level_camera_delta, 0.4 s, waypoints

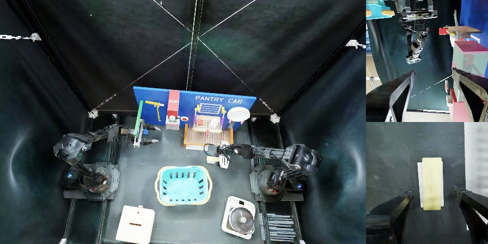R 246 1208 365, -37 93 5, 14 0 99, 55. L -86 1038 435, 99 9 -9, 9 0 100, 53. Camera 1244, 4 89 45, 100 -5 0

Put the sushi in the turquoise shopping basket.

R492514498500499500501 L500500500500500500501
